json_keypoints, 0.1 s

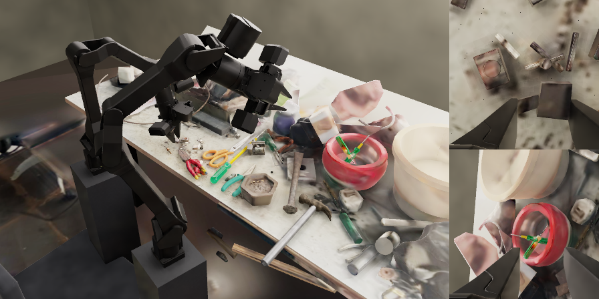R 267 -314 401, 78 -28 -56, -62 -17 -77, 24. L 266 183 31, 10 -18 -98, -86 -51 0, 25. Camera -316 -891 872, 48 65 -59, 81 -59 0
{"right": {"points": [173.4, -280.5, 469.1, 280.2, -310.6, 418.4, 252.9, -318.1, 384.5]}, "left": {"points": [253.8, 204.2, 148.3, 247.2, 171.6, 30.9, 285.6, 194.4, 30.9]}}

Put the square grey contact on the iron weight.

{"right": {"points": [173.2, -280.4, 469.1, 280.3, -310.3, 418.8, 252.6, -318.0, 384.4]}, "left": {"points": [253.9, 204.1, 160.6, 257.8, 177.9, 43.1, 275.0, 188.1, 43.1]}}
